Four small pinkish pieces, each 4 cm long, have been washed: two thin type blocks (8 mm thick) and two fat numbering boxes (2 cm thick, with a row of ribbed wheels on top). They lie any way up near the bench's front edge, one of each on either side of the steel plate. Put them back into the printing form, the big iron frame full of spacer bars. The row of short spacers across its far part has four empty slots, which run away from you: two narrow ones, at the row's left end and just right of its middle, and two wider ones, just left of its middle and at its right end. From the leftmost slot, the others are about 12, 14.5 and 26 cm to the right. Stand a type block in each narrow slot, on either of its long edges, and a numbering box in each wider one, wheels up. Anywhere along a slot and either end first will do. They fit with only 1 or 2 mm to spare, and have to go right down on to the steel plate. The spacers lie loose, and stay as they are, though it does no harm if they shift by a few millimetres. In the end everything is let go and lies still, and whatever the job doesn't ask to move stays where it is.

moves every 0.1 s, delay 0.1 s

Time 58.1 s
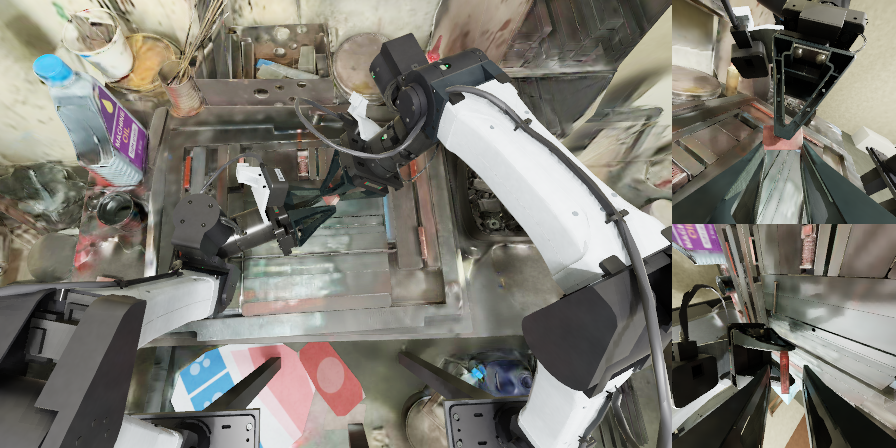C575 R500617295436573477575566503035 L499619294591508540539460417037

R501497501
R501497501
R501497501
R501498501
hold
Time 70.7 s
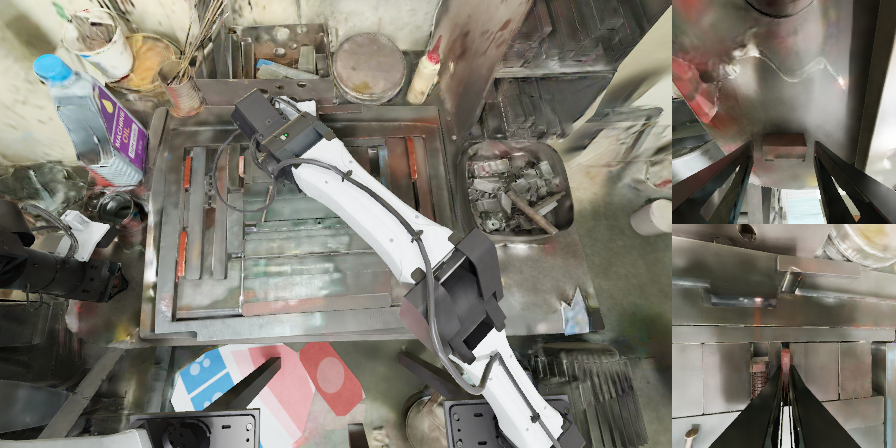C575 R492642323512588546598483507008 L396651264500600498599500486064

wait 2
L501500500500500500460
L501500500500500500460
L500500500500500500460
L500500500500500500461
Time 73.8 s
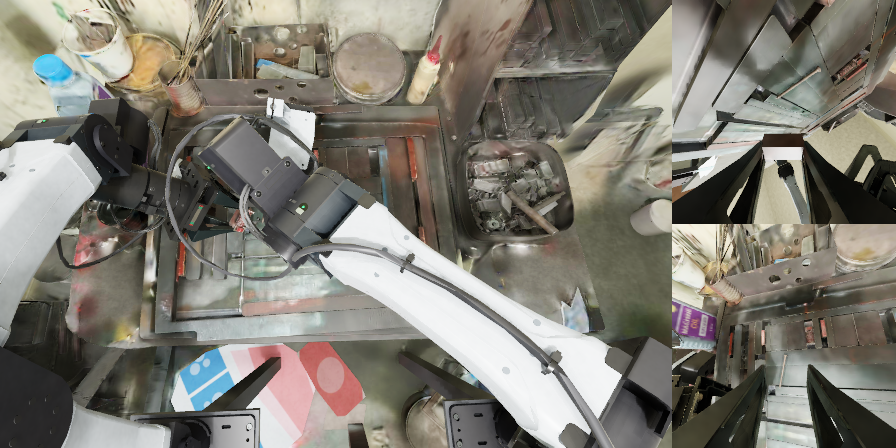C575 R479613304476575562596529502044 L464626290567575497549460577041

R514504464500505522500 L540489529482483482490
R516506470499504520500 L522483519490488487490
R515509475498503517500 L512481515497493491490
R507513489497502511500 L506482512501496493490
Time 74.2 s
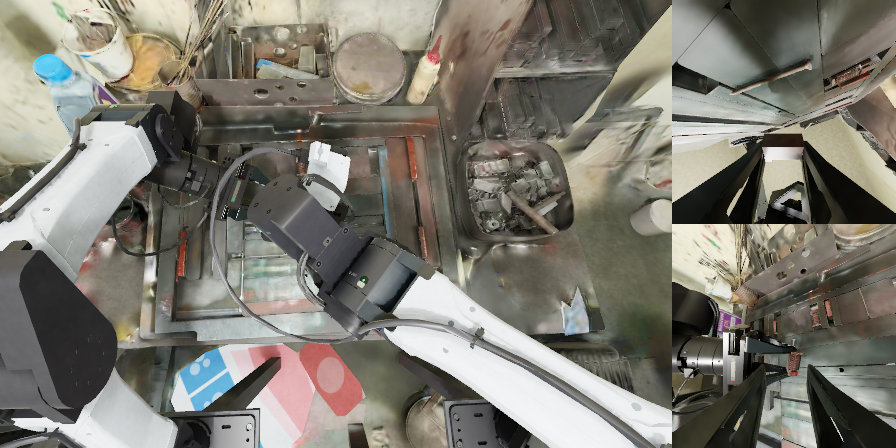C575 R483612293460564565585552500044 L476629296576564493532472590041

R500515499496502505500 L504483512503497494490
R497513506497501502500 L504485511503498495490
R497514508 L503485510503498495490
R497514507 L502488508503499496490
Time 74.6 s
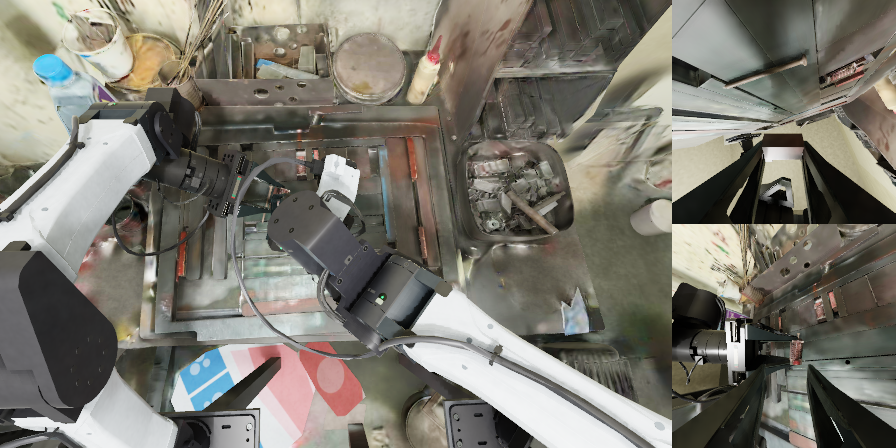C575 R483612291455561565580560500044 L477627298578563495529472591041

R499515507498502498500 L502492504502500497490
R500514507498502498500 L501495502
R500513507498502498500 L500498501
R500513507498502498500
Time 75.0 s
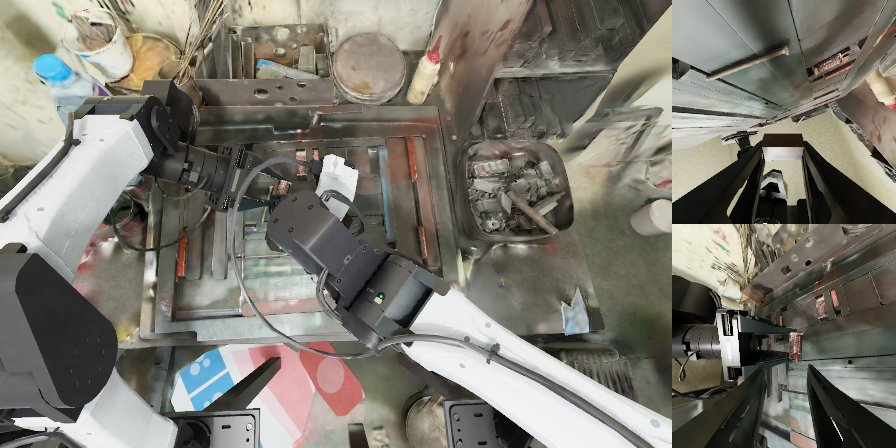C575 R483612291454561564580560500044 L478624299580560496528469591041

R500513507499502498500
R500509507
R501502506
R501498505
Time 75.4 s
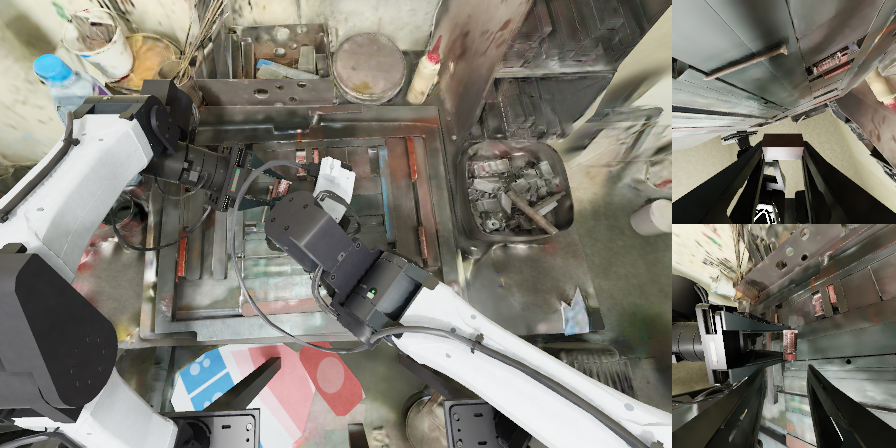C575 R482616291456564563581558498044 L478624300580560497528468591041

R501497504
R500499502
hold
hold
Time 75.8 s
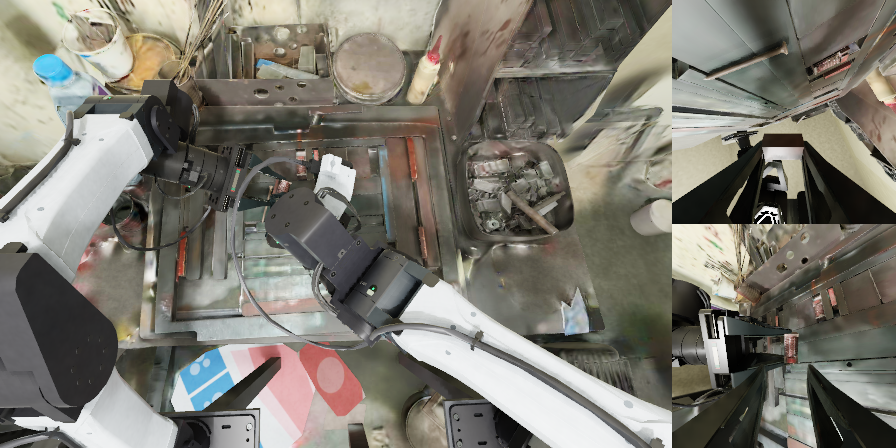C575 R482616292456563564581559498044 L478624299580560496528468591041

hold
hold
hold
R499503503
R499505506499500500500
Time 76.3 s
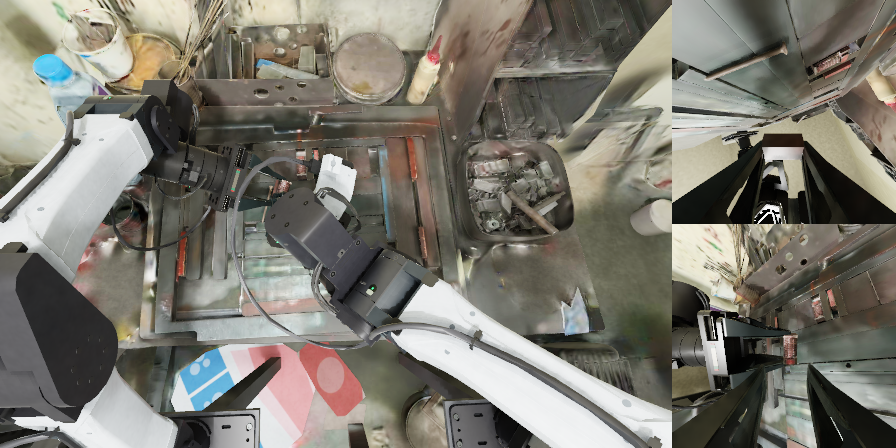C575 R483616293456563564581559498044 L478624299580560496528468591041

R498509510
R498510511
R497510509499500500500
R495509506
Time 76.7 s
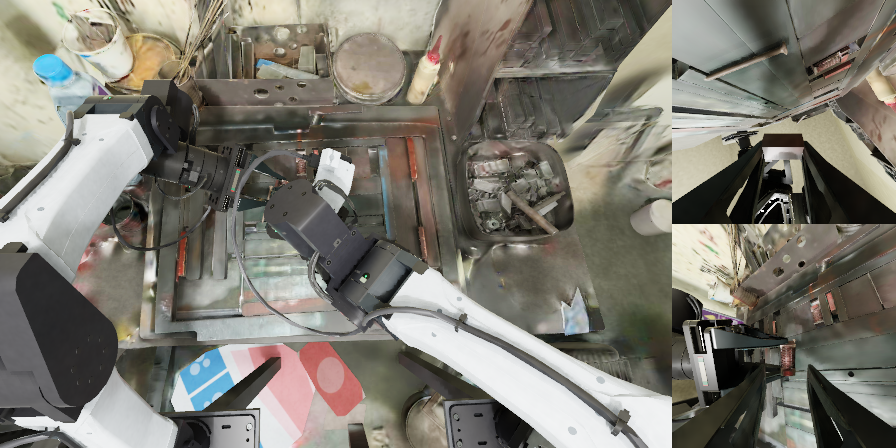C575 R482618296458563565581559496044 L478624299580560496528468591041

R494507505
R495506505
R496505505
R496505504
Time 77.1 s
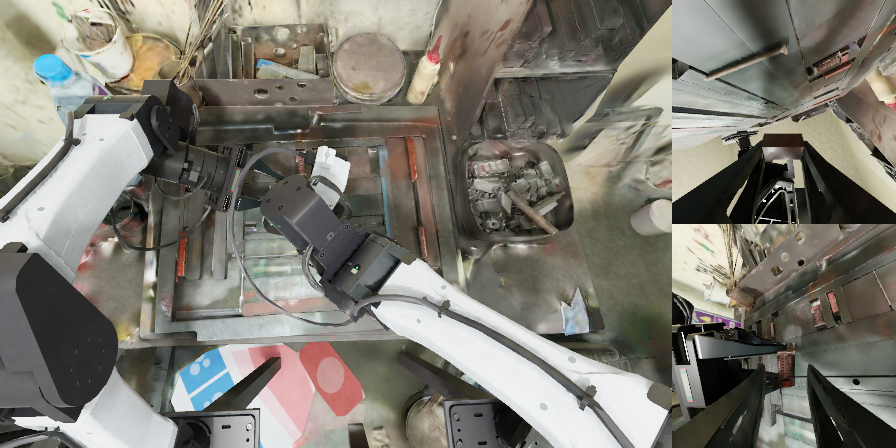C575 R481621298458563565581558495044 L478624299580560496528468591041

R495505503
R496504501
R497502500
hold
